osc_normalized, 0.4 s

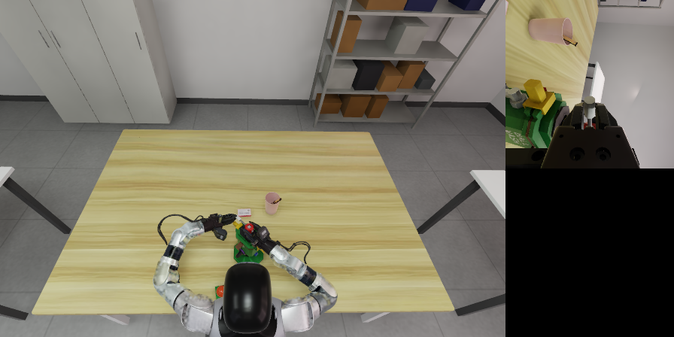R 313 3 248, 71 71 -1, -71 71 1, 33. L 351 58 248, 43 -87 -25, 19 -19 96, 12. Camera -130 5 1116, 65 -2 -76, 0 -100 3

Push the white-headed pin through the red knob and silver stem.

[0.000, 0.000, 0.000, 0.000, 0.000, 0.000, 1.00, -0.006, 0.002, 0.010, 0.000, 0.000, 0.000, 1.00]
